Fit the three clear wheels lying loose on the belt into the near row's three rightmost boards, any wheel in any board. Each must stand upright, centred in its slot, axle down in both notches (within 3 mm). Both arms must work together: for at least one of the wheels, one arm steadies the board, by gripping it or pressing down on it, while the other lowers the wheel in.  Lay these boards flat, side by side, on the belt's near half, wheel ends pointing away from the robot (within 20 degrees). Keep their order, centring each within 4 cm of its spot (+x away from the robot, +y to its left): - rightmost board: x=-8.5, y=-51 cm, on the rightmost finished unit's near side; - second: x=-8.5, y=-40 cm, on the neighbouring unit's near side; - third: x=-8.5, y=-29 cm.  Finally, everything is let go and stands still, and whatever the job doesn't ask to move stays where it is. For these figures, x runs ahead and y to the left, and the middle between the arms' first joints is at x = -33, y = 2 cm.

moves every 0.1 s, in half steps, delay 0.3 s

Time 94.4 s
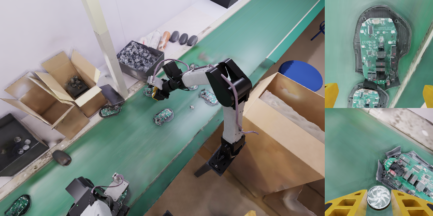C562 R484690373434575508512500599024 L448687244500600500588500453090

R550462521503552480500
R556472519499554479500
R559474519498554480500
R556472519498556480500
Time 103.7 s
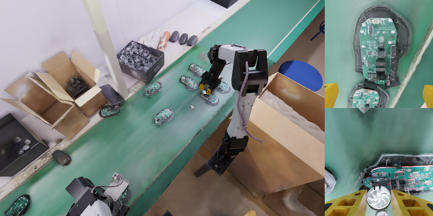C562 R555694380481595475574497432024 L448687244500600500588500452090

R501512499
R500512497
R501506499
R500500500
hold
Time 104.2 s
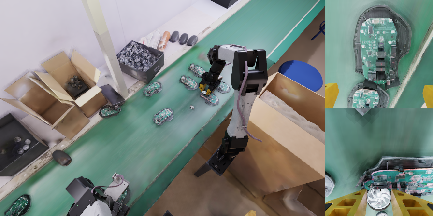C562 R555695380480595475574497432024 L448687244500600500588500452090

hold
hold
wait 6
R501498504503500500514 L499510501
R501494504504500499507 L497520503500504500500
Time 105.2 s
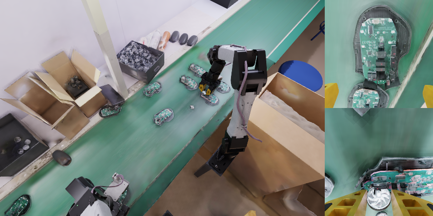C562 R555695380480595474574497432024 L448687244500600500588500452090

R500480506508500500500 L500532503
R500466508511500500500 L506540500497506497500
R498446513518500502500 L507540499497506497500
R498428518525500501500 L509538497497504497500
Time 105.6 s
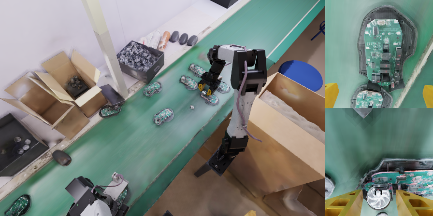C562 R555695380481595474574497432032 L447689245499600501588501452090

R492412518528502498500 L509536495
R488406511526504495500 L509536495
R479428489527508485500 L509528495
R468448472532512475500 L507522496
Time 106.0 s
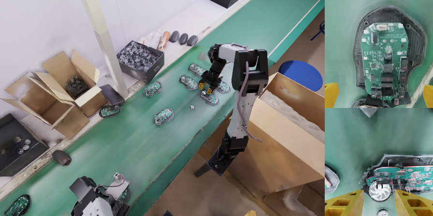C562 R555690382481596480574501432032 L447695246499600501587501451090

R461462449532514470500 L507514496
R466474441531520466500 L504510496
R475478441529524464500 L504506496
R478480444531526463500 L504506496
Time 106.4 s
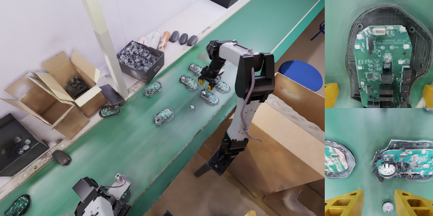C562 R550683380490599495573504432032 L447698246499600500587501451090

R480478447532528461500 L504504496
R483480450535528461500 L504504496
R484478451538530462500 L504504496
R486478453539530460500 L504504496
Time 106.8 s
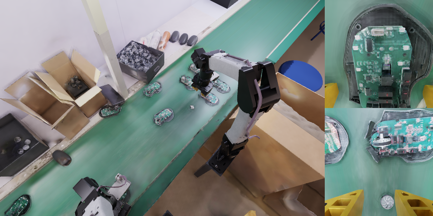C562 R544682370510599507570499428032 L448698246500600500587500451090

R487476454539530460500 L504504496
R489478453539530460500 L504504496
R491500467535528467500 L504504499
R486510485533524477500 L506504497
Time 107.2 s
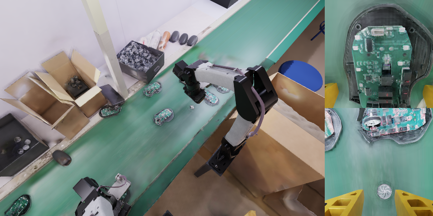C562 R538681362531593520564495423032 L448698246500600500587500451090

R489510497530520485500 L504504499
R490506504523512492500 L504504499
R491504508517508498500 L504504499
R494502511514504500500 L506504497
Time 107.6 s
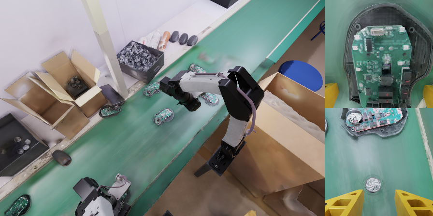C562 R536685356549583525555492417032 L448698245500600500587500450090

R491502511511502503500 L506504497
R493504507510500502500 L504504499
R496506504507500502500 L506504497
R497508503506500500500 L504504499
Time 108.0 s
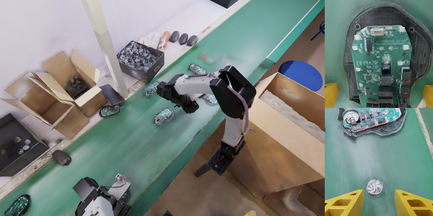C562 R536687357551581527552495415032 L448698245499600500587500450090

L504504499
L504504499
R501494499 L504504499
R501494499 L506504497
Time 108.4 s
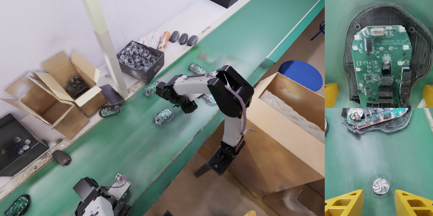C562 R535689358551582527552496415032 L448698245499600500587500450090

R501494499 L504504499
R501494499 L504504499
R501494499 L504504499
R501496499 L504504499
R502496496 L504504499
R502496496 L504504499
R500496497 L504504499
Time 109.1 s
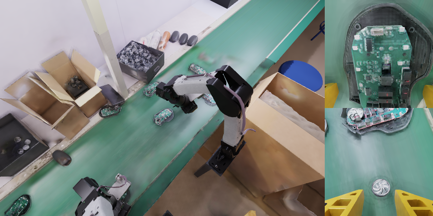C562 R535689358551581528552497415032 L448698245499600500587500450090

R500494497 L506504497
R500494497 L506504497
R500494497501500501509 L503502497499502499495
R500494497501500501509 L501500499500502500495
R500494497501500501505 L503500500500502500492
R500494497 L503500500500500500492
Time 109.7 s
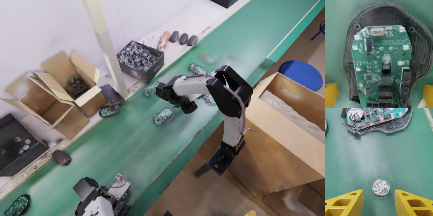C562 R535689358552581529552497414035 L447698246499600500587501450088

R501494499 L501500499500500500492
R501496499 L501500499500500500492
R501494499 L500500500500500500492
R500494500 L500500500500500500492
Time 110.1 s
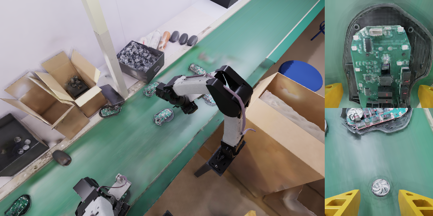C562 R535689358552581529552497414039 L448698245499600500586501450077

R504504502504498496500 L500492500499500499492
R506512503509496492500 L501482499499500499492
R508522503509496489500 L497456506499502499492
R513530502506496486500 L495428510500502500495
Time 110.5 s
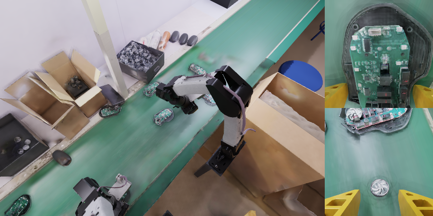C562 R535689358552580529552498414039 L448698245499600500586501450066

R514534500502498487500 L490418545508518509495
R510532499502498490500 L491418572512530513506
R507526499500500494500 L512444580510542510500
R506522497 L520464580508544509500
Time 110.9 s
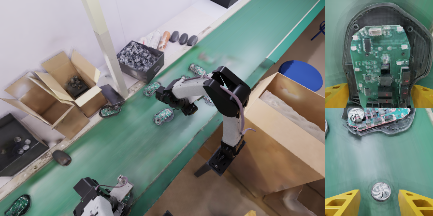C562 R536693358554577534553500415039 L451693245505600496585494447065

R506518497 L526474577508546506500
R506514497497500494500 L525478576507546504500
R506512497497500494500 L526482577506546503500
R506510497 L529484580506546503500
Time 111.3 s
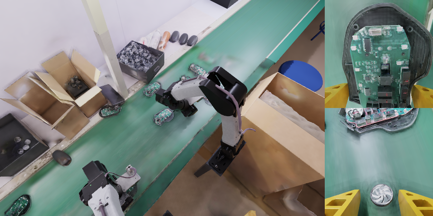C562 R536695359555576535553501416039 L456688256502600497568497427065

R506510497 L530484582506546503500
R504510496 L530484582507548504500
R504510496 L530484582508548503500
R504510496 L530484582507548502500
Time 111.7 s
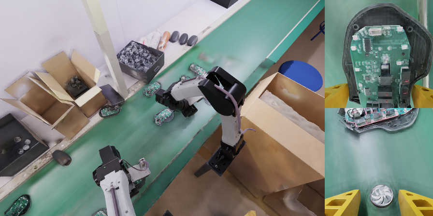C562 R536695359555576535553500415039 L463688266502600496547496412065

R504510496 L531484586507548502500
R504510496 L534484586507550502500
R503508497 L536484585507550502500
R503504500 L534484583507550502500
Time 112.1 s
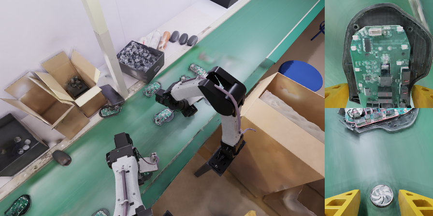C562 R536695359555576535553500415039 L470689277501600496521496402065

L536486582507550502500
L536488579506550500500
L524486557506536500500
L514500547506526500500
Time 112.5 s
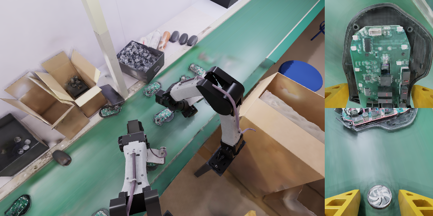C562 R536696358556575534553499415039 L477689289500600497494497400065

L507512543506518500500
L509518544503516500500
L506506538506510500500
L502502534508506500500
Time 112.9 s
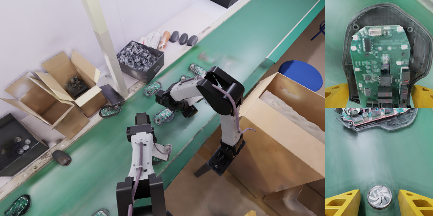C562 R536696358556575534553499415039 L480691294500600497478497403065

L498502532508502500500
L499508528506502500500
L499510523
L499502523
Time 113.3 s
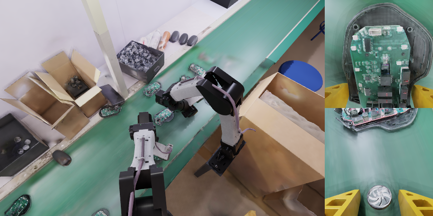C562 R536696358556575534553498416039 L481695297500600497473497404065

L499500523
L498504521
L499504520
L501502518
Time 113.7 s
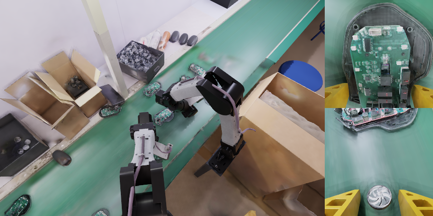C562 R536696358556575534553498416039 L481697298500600497473497404065

L499502520
L499502517
L501502518
L499502517
L499502517
L499502517
L499502517
L499502517
L499502517
L499502517
L499502517
L499502517
L499502517
L499502517
L500498514506500500514
L501492513506500500513
L500480511508500500508
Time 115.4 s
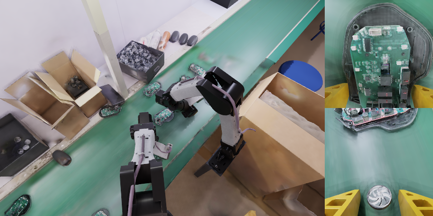C562 R536696358556575534554498416039 L481698298500600497473497404065

L501468510510500502500
L501444513510500502500
L500420514510500502500
L512402510518500513500
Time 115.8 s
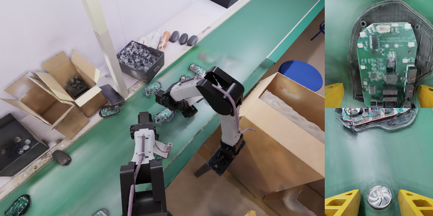C562 R536696358556575534554498416039 L481698300500600500473499404077

L525394512530500524500
L538414494534500534500
L539446471531496539500
L532476464526492542500
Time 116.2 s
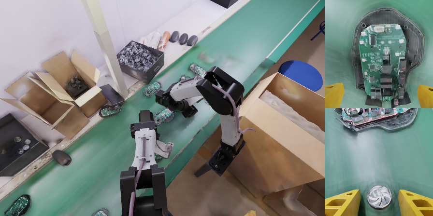C562 R536696358556575534554498416039 L483689300496600504470503405077

L522484468524490540500
L509482478523488533500
L496486493521488522500
L487492504517488515500
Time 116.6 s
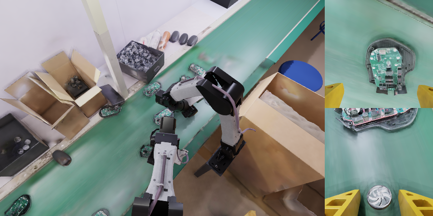C562 R536696358556575534554498416039 L494686295479596517463508407077

L487496507513490507500
L490498504508492506500
L494502503507494504500
L496502501504494504500
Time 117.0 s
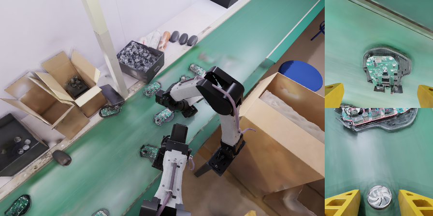C562 R536696358556575534554498416039 L494687294470593523465512407077

L494506500503494503500
L494510503
L494508500
L493504498
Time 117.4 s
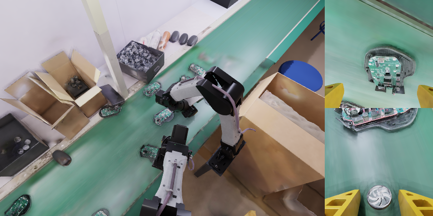C562 R536696358556575534554498416039 L494688295469592525465513407077

L493500498
L494498500
L493496498
L493496498
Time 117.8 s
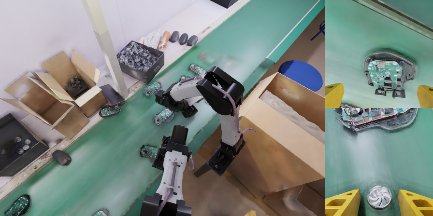C562 R536696358556575534554498416039 L494690295469592525465513407077

L493496498
L493496498
L493496498
L496496498
L496496498
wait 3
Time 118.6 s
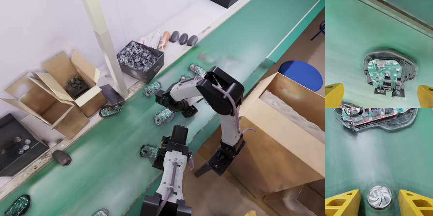C562 R536696358556575534554498416039 L493690295468591525467514407077

R500500500500500500495 L499498499500500500495
R500500500500500500495 L499498499500500500495
R499500499500500500492 L500498500500500500492
R500500500500500500492 L500498500500500500492
R500500500500500500492 L500498500500500500492
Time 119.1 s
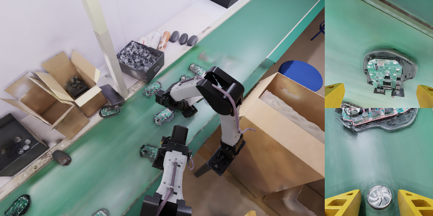C562 R536696358556575534554498416036 L493690295468591525467514407073

R500500500500500500492 L500498500500500500492
R500500500500500500492 L500498500500500500492
R500500500500500500494 L500498500500500500492
R500500500500500500495 L500498500500500500492
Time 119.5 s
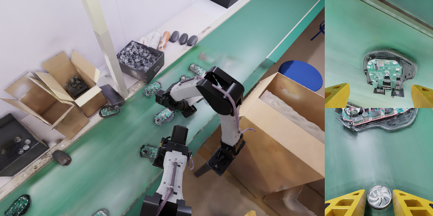C562 R536696358556575534554498416024 L493690295468591525467514407061

R500500500500500500495 L500498500500500500492
R500500500500500500506 L500498500500500500492
L499498501500500500492
L499498501500500500492
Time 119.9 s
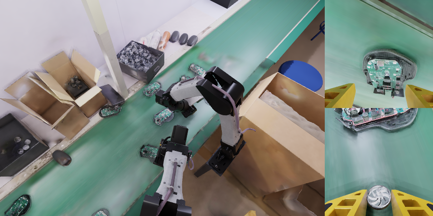C562 R536696358556575534554498416024 L493690295468591525467514407049

L500496503500500500492
L500496503501500501492
L501496504503500500492
L501496504503500500492
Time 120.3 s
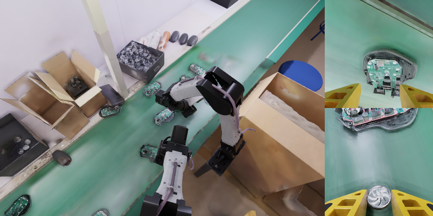C562 R536696358556575534554498416024 L493690295468591524467513407037

L500498503501500499492
L500498503501500499492
L501498501501500499492
L501498501501500499492
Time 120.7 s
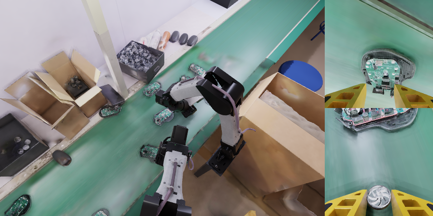C562 R536696358556575534554498416024 L493690295467591524467513406025

L500498503501500499492
L501498501501500499493
L501498501501500499494
L501498501501500499495
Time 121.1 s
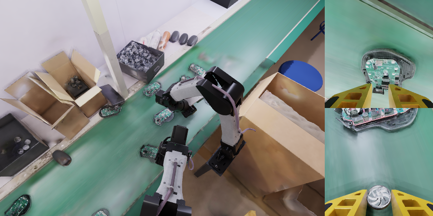C562 R536696358556575534554498416024 L493690295467591524467513406013

L500498503501500499495
L501498504
L501498501
hold
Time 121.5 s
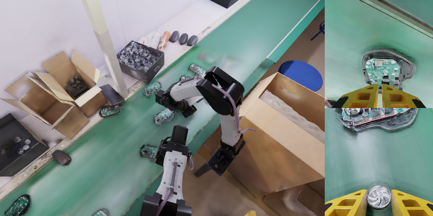C562 R536696358556575534554498416024 L493690295467591524467513406000

hold
R494486503503500506500
R490472507508500512500
R484450512515500519500 L501502501
R477428516519500526500 L503506500
R469424510513496526500 L503516497
R463430499504492521500 L503526494
R446452477494486522500 L503532492
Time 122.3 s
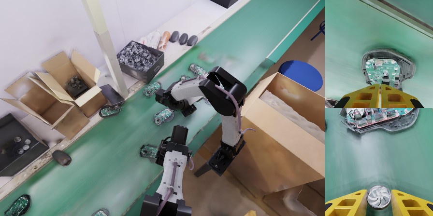C562 R535692360552577538553506416024 L493690295467591524467513406000

R425468458486480529500 L505534490
R435482457485482528500 L503530492
R434484453482480528500 L503530492
R428484447479478530500 L503530494
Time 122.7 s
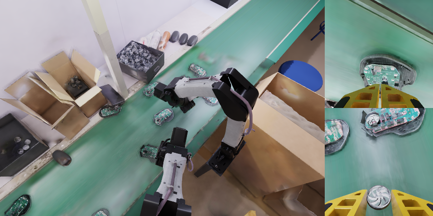C562 R528684358543580541558511419024 L493693294468591526468516407000

R434482453482480528500 L504526496
R428480450481480529500 L503524494
R422480447476478530500 L504520496
R431480453479480528500 L504518496
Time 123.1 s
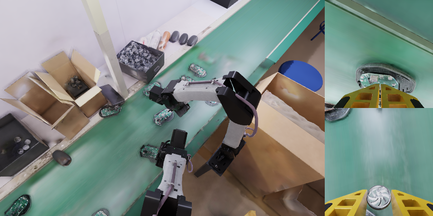C562 R520684351531587538565509425024 L493695294468591526468515407000

R429478448477480528500 L503518494
R424478443475478529500 L503518494
R431478450478480526500 L503518494
R431480444474478525500 L503518494
